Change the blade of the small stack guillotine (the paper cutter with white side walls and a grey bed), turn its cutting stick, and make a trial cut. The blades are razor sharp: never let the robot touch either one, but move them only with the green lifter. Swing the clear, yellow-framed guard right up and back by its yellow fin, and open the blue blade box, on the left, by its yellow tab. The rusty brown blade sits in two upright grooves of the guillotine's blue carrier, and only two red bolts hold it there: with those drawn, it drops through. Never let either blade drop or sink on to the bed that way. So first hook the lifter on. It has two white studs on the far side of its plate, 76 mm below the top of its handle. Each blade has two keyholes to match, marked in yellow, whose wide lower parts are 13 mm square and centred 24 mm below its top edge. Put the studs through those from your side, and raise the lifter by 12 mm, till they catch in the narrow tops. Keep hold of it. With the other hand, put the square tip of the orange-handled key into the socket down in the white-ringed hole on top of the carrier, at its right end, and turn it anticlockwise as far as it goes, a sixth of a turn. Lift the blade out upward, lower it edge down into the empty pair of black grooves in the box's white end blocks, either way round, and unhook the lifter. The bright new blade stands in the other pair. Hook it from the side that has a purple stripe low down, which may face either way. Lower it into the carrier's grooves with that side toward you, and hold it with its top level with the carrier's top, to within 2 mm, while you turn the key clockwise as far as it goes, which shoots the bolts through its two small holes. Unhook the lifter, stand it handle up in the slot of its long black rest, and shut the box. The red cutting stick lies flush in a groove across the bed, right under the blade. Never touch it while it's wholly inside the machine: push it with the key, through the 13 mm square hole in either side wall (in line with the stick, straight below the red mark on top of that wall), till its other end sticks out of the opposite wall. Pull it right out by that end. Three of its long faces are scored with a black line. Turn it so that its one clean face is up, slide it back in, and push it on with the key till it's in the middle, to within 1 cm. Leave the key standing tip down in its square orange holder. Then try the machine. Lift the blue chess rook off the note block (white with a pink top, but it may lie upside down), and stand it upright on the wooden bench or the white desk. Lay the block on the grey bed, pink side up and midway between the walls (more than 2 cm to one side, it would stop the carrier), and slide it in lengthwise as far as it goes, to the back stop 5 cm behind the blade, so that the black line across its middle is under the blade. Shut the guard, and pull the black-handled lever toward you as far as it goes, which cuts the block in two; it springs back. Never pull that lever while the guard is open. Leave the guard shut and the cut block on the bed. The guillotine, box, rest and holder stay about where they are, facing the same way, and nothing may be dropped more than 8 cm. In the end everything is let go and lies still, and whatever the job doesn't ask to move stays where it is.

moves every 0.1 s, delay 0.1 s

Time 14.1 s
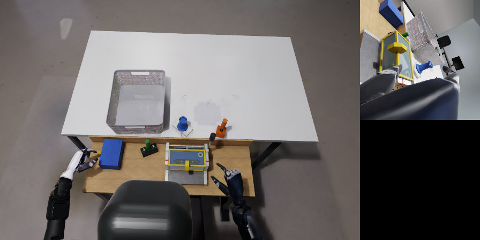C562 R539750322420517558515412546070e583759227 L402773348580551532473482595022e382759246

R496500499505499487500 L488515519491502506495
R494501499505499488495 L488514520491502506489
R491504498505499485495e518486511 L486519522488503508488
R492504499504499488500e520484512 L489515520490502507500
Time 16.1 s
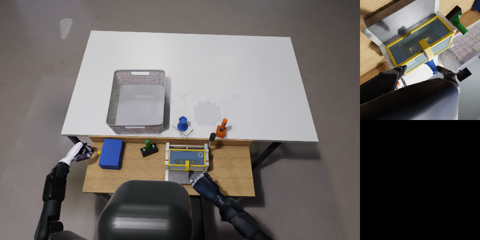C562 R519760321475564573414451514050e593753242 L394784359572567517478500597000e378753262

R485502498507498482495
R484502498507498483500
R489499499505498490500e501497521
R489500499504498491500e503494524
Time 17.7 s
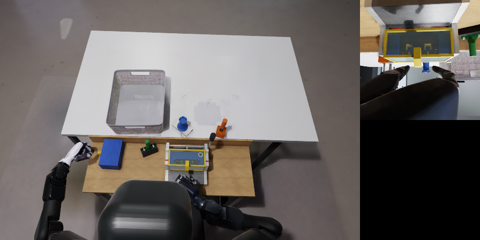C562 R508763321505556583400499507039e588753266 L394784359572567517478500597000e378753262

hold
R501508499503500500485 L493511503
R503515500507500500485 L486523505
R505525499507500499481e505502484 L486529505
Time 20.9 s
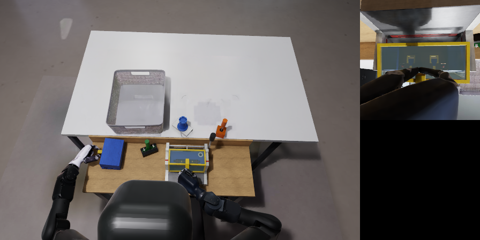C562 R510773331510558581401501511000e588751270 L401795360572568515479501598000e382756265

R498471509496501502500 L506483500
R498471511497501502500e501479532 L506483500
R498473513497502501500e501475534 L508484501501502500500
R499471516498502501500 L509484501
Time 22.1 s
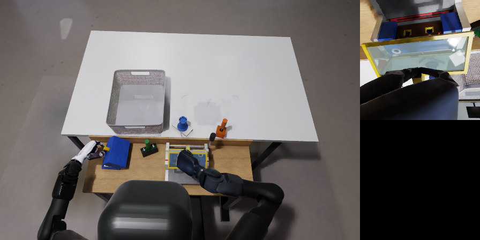C562 R509755341510582557402500518000e587732295 L411780358573568511484501599000e380754264

R503484533493505501500 L517490501
R503486536493505501500e495471520 L517490501501503500500
R503490536492505501500e494472519 L518492501501503500500
R504492536492505501500 L518493501e511507505
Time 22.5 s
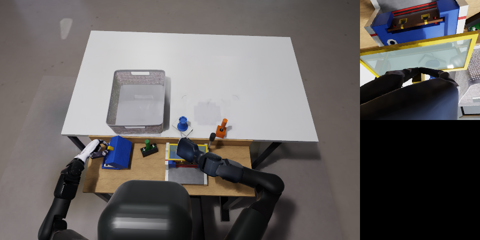C562 R509751352509590542403499523000e584723303 L416777358573568509487501599000e381755265

R504496534493505501500 L519494501501503500500e513509504
R503499531493505502500 L521495500501503499500
R502503528492505502500e490483513 L520497501
R502506526492504502500e490482513 L519497501501502500500
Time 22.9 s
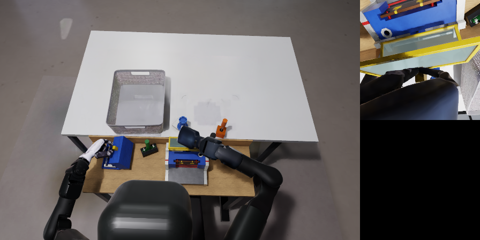C562 R510751361508594532404499528000e582718307 L422776358573568508489501599000e384757266

R503502519496503500500 L514497501
R503502516497503500500 L512499500500502500500
R500506512495502501500 L511500500e513508503
R500508512495502501500e492488508 L512500501501502500500e516510503
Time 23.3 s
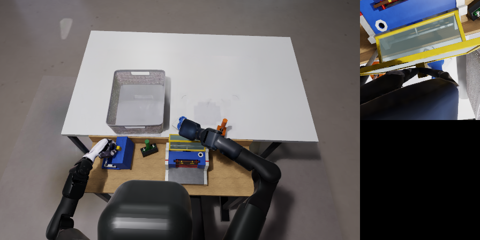C562 R511753369507597523405499532000e579713311 L426775358572569506491501600000e386759267

R500506508497501500500e496485507 L511499501
R501502507498501499500 L508500500
R501503507498501500500 L506500500
R502505507497501500500 L507500500
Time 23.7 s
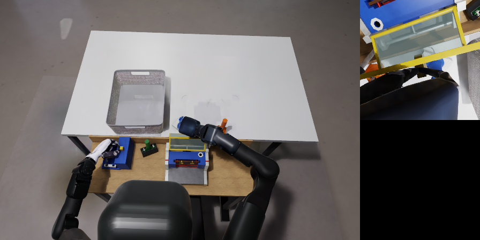C562 R511755371506598519406499533000e577710313 L429776358573568506492500600000e390761267

R501507506497501500500e495491505 L508500500500501500500e516509502
R501508506497501500500e495489505 L508500500e518510503
R501504506 L509499501
R501504503 L506500500
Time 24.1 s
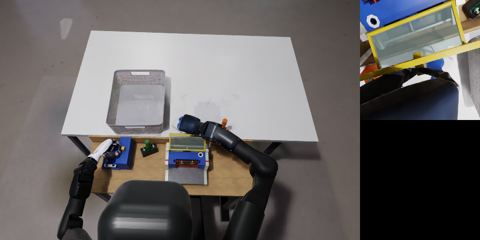C562 R511756374505599516406499534000e576707314 L431776358573568506492501600000e393763267

R501503501 L503500500
R500503500
R500503500
R500503500
R500503500
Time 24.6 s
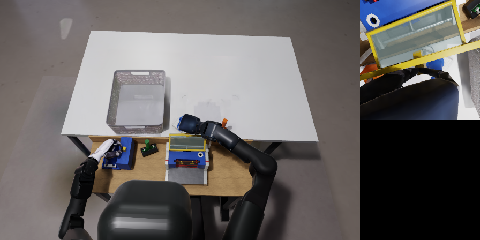C562 R511756374505599515406499534000e575707315 L432776358574568505492501600000e394763267

R500503500
R500503500
R500503500
R500503500
R500503500
R500503500
R500503500
R501488499 L503501500500501500500
R502473497 L506502500
R503475499 L504501500
R509471506502503501500 L504501500e514507502
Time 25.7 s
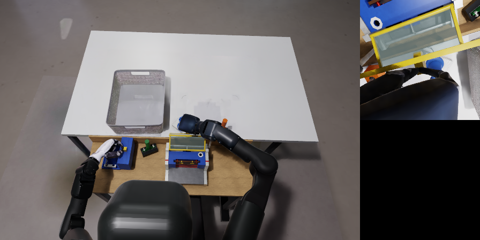C562 R509751373505599514406500533000e576703315 L434776357574568505493500600000e396764267

R518470510503505500500e511474497 L505502500500501500500e517508502
R520471510503506500500e512473496 L508501501
R525474510507510501500 L498487501501501500514
R530481508510514502500 L490472501502502502505
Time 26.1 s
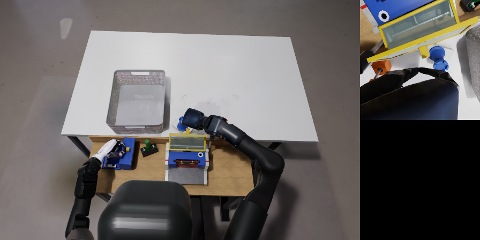C562 R514743375505599516408498540000e578698314 L436776357574568503495500600000e399766268

R524493502506510501500 L489476503e502498509
R527500499504511500500 L497487505506504505500e509501509
R530498501506514501500 L509495505509509507506
R533497501508516502500 L513500504510512509509
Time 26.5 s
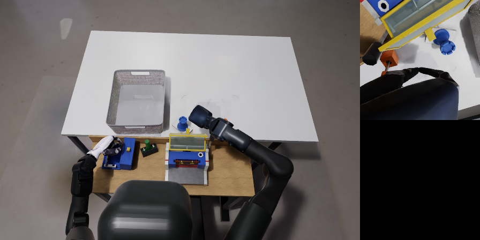C562 R522739377505596526416490553000e584697310 L434769358570572504501493600003e399765271

R536499501508517502500 L510500506510511510507
R535500499507517502500 L509501506510511511506
R535500499507517502500 L509500506510511511506
R534499499508517502500e513526484 L509500505510511511508
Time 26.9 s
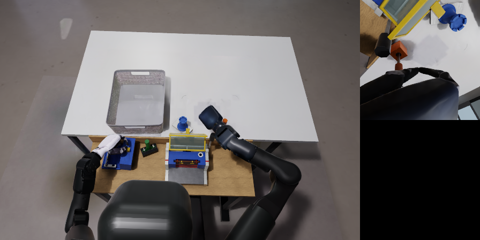C562 R533737378509593536431480569000e590701305 L439769359560580504520481596005e398763273

R533499499508516502500e509543482 L509500506511511511507
R532510496505516503514 L509500506511512511509
R530523494502516503507 L509500505510512511507
R521535494501513503538e492558481 L509499506510511510509
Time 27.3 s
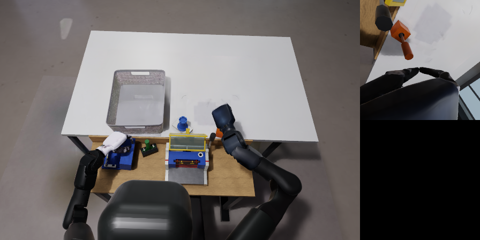C562 R549732380518586548451466580004e593715298 L444769361547588508542470586013e396760277

R515545494501510503538e488558480 L509499506510510509507
R506546492498505503521 L505500504507507506505e482484509
R500532493496502502505 L506500504507508507507e478480510
R500511497 L504502504508510511507
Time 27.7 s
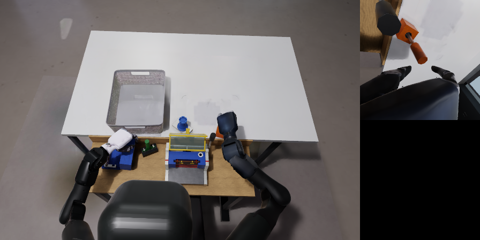C562 R553743379520586547460463584036e590729293 L448769362541590513554465577018e394757281

Re491517496 L508499506510511512509
Re489520495 L510498506511511511507
R496508497 L511498506511512510509e488478517
R495511496 L511499506511512510507e486474519
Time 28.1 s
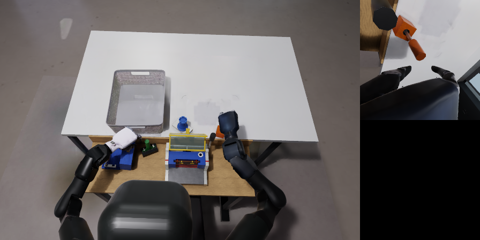C562 R554742379520585549460461583036e588734292 L452769363530593521570464562026e390752286

L506500506511511513509
R503498500e488518495 L506498506510510511507
R502498500e485522495 L506497504507507506505e492479514
R496507498 L502501503504505504506e492482511
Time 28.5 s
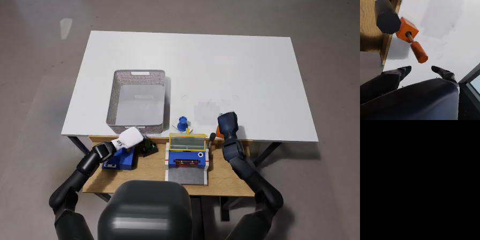C562 R554741379521585549461462584036e586737292 L456769365522593530583466545032e388744292

R496507498 L499505504503503504506
R504498501 L500506504503503504505
R504496501e488514497 L502506503503503503500e497488508
R503498501e486516497 L502505502502502502500e495485508
